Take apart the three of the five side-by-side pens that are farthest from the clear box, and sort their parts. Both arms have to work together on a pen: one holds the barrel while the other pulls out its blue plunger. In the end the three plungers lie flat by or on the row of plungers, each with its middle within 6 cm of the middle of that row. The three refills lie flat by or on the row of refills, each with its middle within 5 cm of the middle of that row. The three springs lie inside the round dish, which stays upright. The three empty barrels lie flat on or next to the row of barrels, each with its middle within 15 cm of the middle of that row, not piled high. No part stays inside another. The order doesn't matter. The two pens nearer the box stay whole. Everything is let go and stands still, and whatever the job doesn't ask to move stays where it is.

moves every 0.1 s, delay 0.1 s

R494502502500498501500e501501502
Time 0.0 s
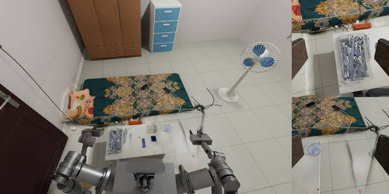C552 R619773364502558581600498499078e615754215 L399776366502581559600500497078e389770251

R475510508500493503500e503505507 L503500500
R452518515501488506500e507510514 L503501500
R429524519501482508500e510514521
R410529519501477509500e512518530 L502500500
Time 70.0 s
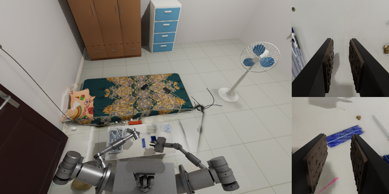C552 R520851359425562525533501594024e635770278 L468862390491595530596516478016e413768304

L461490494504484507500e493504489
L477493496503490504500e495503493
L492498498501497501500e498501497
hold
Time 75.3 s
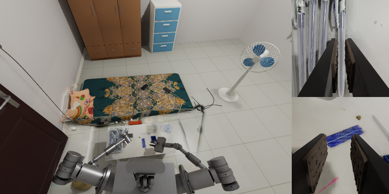C552 R520851359425562525533501594024e635770278 L452874385498595531600500507007e403772292

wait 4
L500494500
L500488500
L500486500
L500487500
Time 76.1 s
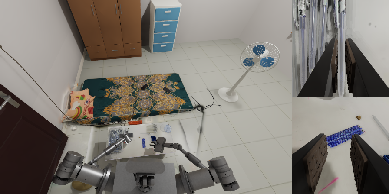C552 R520851359425562525533501594024e635770278 L453871385498595531600500508007e403772292

L500490500
L502490499501501501500
L504489498501502501500
L505488497500502501500
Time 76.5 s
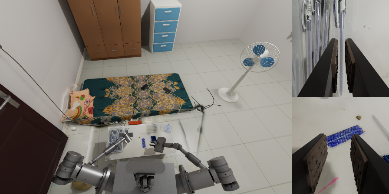C552 R520851359425562525533501594024e635770278 L453867385498595531600500507007e402772291

L505487497500502501500
L505487498501502501500
L504490499
L506492497500503501500
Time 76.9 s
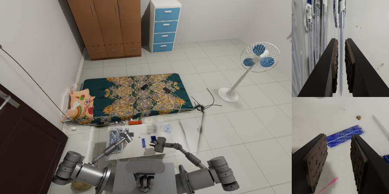C552 R520851359425562525533501594024e635770278 L455861384497595532600502504007e402772290

L509492496501504502500
L510491496501503502500
L509491496501503502500
L509490497501504502500
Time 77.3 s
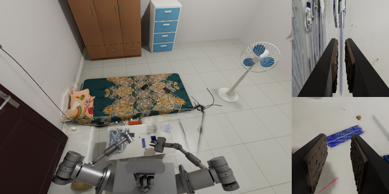C552 R520851359425562525533501594024e635770278 L457858383495594533600505500007e402772289

L509490496501504502500
L509491496501503502500
L509492496500503502500e499499505
L509491497501504502500e499499506
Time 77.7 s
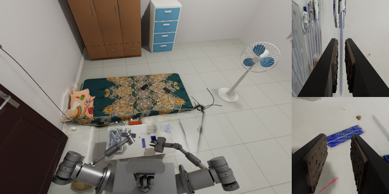C552 R520851359425562525533501594024e635770278 L461854381494594534600508495007e403772289

L509491496501504502500
L510491496501504502500
L510491496501504502500
L509491496501503503500
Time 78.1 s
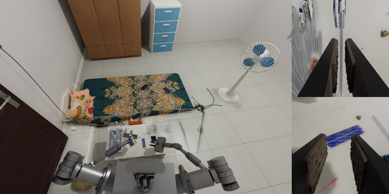C552 R520851359425562525533501594024e635770278 L465851379493593536599511489007e404772290

L508491497501503502500
L510491496501504502500
L510491496501504502500
L510491496501503502500e500498507
